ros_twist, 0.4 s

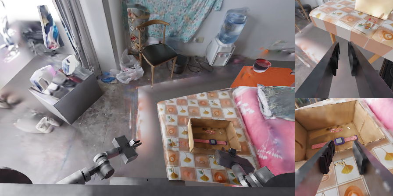R 374 -481 178, 72 -25 -65, -33 -95 -1, 30. L 445 60 100, 51 -67 -54, -79 -61 -1, 14. Base. Camera 64 0 1046, 64 1 -77, 1 -100 0

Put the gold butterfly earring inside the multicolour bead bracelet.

right_twist: {linear: {x: -0.028, y: 0.025, z: -0.233}, angular: {x: 0.03, y: 0.16, z: 0.49}}
right_gripper: {position: 0.030}
left_twist: {linear: {x: 0.000, y: 0.000, z: 0.000}, angular: {x: 0.00, y: 0.00, z: 0.00}}
left_gripper: {position: 0.014}
cmd_vel: {linear: {x: 0.000, y: 0.000}, angular: {z: -0.008}}
